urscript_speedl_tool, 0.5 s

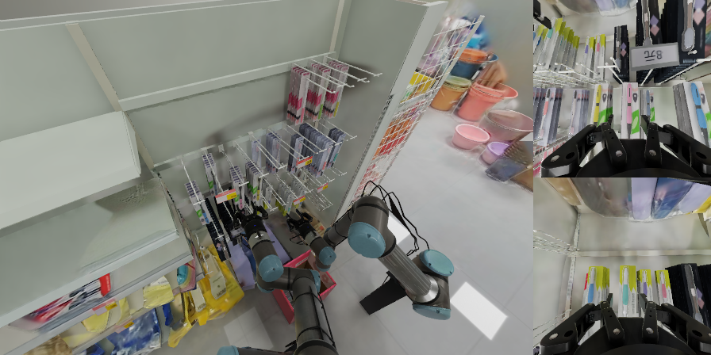R 144 1011 646, -45 17 88, -89 0 -46, 58. L -90 745 512, -35 17 92, -93 1 -36, 58. Camera 1690, 0 74 67, 100 0 0

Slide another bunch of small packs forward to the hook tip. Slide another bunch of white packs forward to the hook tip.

speedl(in_tool([0.004, 0.048, -0.008, 0.00, 0.01, 0.00]), a=5) # right
rq_move(177) # right
speedl(in_tool([0.003, 0.054, -0.016, -0.07, -0.01, -0.01]), a=5) # left
rq_move(157) # left
